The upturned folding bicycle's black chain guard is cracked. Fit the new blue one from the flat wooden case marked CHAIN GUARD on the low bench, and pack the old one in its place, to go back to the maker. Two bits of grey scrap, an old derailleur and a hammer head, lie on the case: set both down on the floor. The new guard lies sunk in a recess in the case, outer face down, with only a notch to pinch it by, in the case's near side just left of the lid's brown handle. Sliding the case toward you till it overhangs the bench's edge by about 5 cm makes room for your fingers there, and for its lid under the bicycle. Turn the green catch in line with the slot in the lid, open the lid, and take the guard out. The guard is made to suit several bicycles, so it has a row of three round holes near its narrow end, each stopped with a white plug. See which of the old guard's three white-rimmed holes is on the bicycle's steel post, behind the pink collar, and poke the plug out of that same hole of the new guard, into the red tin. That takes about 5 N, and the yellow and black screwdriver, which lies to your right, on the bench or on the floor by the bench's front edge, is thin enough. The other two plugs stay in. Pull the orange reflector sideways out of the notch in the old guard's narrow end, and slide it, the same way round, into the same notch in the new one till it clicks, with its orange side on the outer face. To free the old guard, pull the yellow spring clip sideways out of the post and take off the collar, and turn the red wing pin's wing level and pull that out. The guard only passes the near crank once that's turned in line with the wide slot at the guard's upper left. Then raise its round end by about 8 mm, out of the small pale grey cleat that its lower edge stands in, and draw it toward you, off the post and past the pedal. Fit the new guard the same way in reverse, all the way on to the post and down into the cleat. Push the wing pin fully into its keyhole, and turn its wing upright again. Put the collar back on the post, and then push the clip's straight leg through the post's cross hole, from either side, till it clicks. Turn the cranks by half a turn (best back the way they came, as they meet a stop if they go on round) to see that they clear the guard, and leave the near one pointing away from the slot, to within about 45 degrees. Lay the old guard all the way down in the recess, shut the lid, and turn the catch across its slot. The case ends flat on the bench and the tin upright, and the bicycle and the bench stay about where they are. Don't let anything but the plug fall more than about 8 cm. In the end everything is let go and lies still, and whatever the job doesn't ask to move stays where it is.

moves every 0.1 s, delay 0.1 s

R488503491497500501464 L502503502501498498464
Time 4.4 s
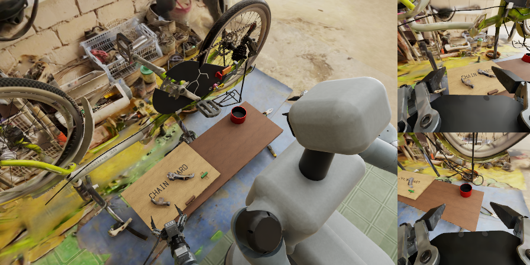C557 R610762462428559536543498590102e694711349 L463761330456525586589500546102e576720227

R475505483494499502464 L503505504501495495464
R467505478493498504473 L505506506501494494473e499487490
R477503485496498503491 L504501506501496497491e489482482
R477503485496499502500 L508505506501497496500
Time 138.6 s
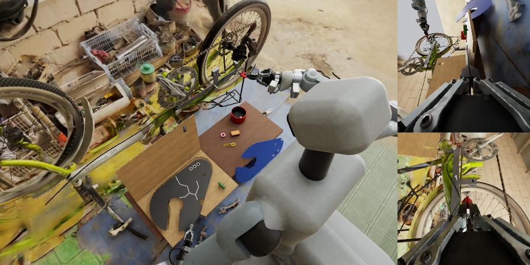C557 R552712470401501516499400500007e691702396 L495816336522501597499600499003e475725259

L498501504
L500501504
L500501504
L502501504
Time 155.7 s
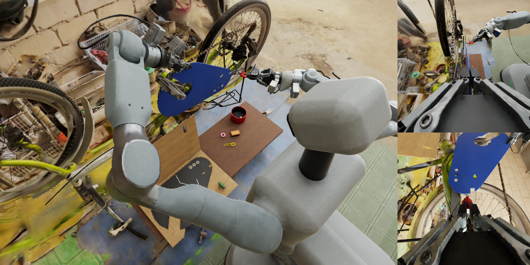C557 R552712470401501516499400500007e691702396 L494664432556567549565501424003e466626306

L489500509
L489501509
L489501508
L490501508
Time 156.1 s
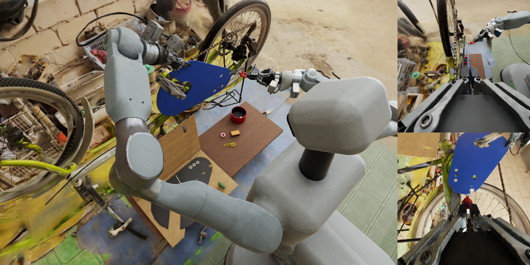C557 R552712470401501516499400500007e691702396 L492664434556567549565501424004e467625309

L489501508
L489501507
L491501505e504496504
L493501504e504496502
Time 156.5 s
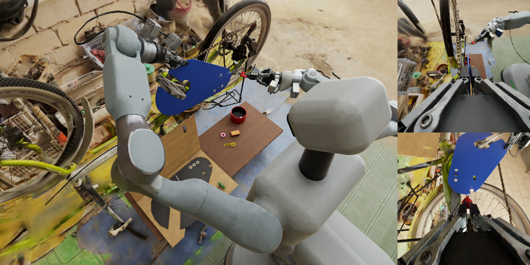C557 R552712470401501516499400500007e691702396 L491664436556567549565501424005e468625311

L494501503
L495501502
L495501502
L495501502
L496500502
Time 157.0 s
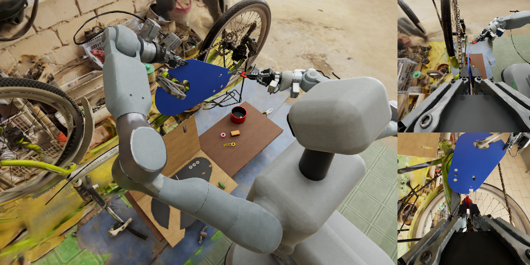C557 R552712470401501516499400500007e691702396 L490664436555567549565501424005e469624312

L498499501
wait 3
L500500500
L500500501
L501500501
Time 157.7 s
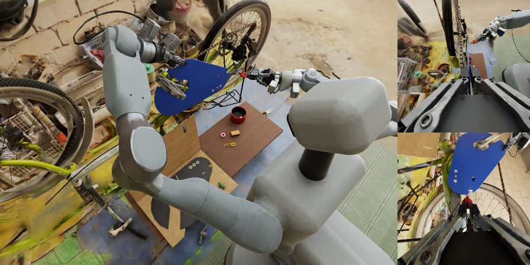C557 R552712470401501516499400500007e691702396 L489665437555567550566502425005e469624312

L504500500
L504501500
L504501500
L504500500
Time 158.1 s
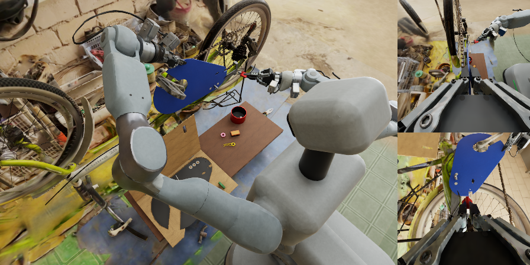C557 R552712470401501516499400500007e691702396 L489665437554567550566502425004e469624312

L504500500
L504500500
L503500500
L502500500
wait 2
L502500500
L503499500
L502499500
hold
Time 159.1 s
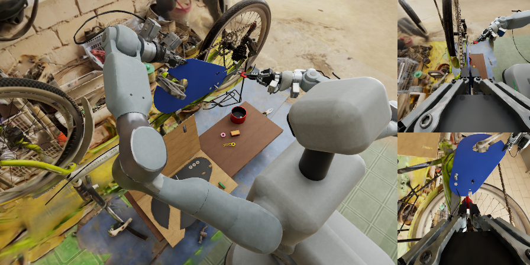C557 R552712470401501516499400500007e691702396 L490664437555567550566502425003e469624312

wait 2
L499501499
L498502497
L496504496501500499498
L495504496502500498498
L495505497
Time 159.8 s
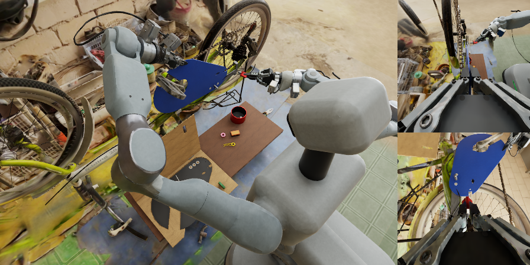C557 R552712470401501516499400500007e691702396 L490665436555566550566502425003e468625311

L496504497501500498498
L496504499
L495503501
L497502501
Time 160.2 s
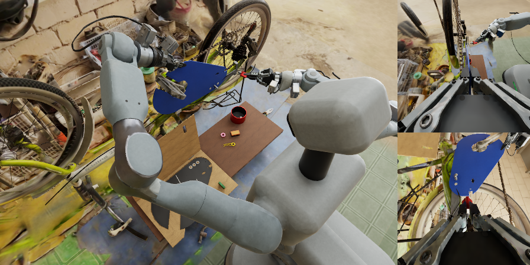C557 R552712470401501516499400500007e691702396 L488666436557564551566502425003e467626309

L497501501
L498501501
L498501501
L498501501
L498502500
L498502500
L498501500
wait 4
R489496491500502501494
R478492482500505501494
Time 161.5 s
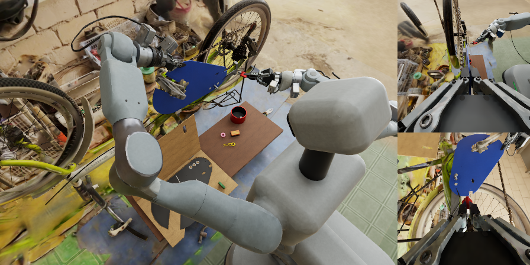C557 R551711470402500517499400500007e691702396 L488666436557564551566502425003e467627310

R474491475499505501494
R473489474500505501494
R474489475500505501494
R476490475500503501494
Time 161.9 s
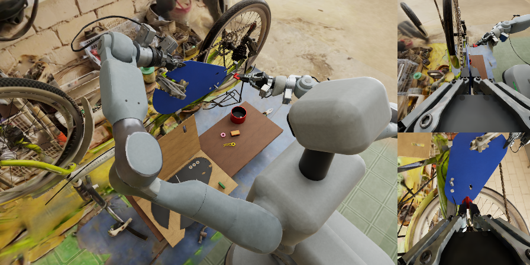C557 R542708463404500527500400500007e691703395 L488666436557564551566502425003e467627310

R484493483
R485496490500501500494
R485497496
R484497494500501501494
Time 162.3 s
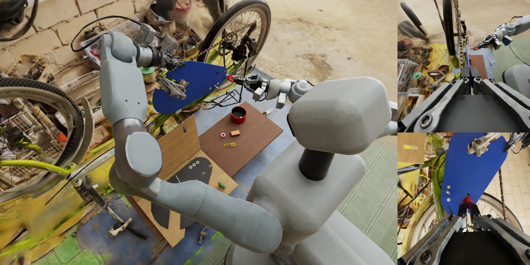C557 R535706458405499530501400500007e690703398 L488666436557564551566502425003e467627310

R488497496
R490499496
R492498498
R493498498500501500494
